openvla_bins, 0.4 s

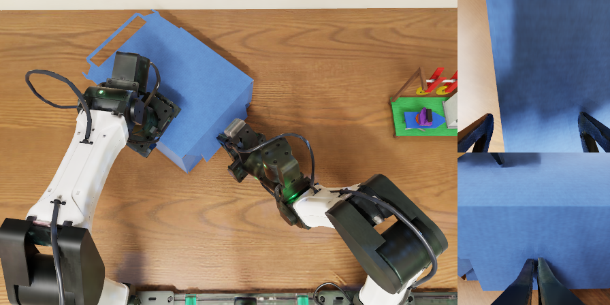R -14 -29 858, -71 -48 52, 66 -72 23, 5. L -142 -52 816, 18 7 98, 58 -81 -5, 73. Camera 883, 0 -32 -95

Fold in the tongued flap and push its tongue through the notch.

115 119 134 136 121 132 12 128 128 128 128 128 128 197
